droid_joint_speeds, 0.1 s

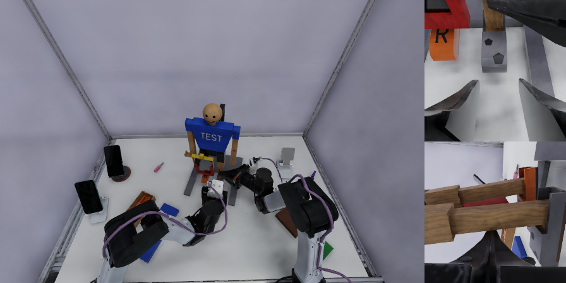R joints 15 116 44 65 -31 82, 418 -70 122, 69 72 -9, 1 -13 -99, 0. L joints -58 118 52 50 -42 -12, 351 -46 68, 95 -24 -20, -24 -97 1, 45. Camera -79 -18 836, 69 -1 -72, -2 -100 0

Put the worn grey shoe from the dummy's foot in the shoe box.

[0.00, 0.00, 0.00, 0.00, 0.00, 0.00, 1.00, 0.06, 0.08, 0.12, -0.01, 0.05, 0.02, 0.50]
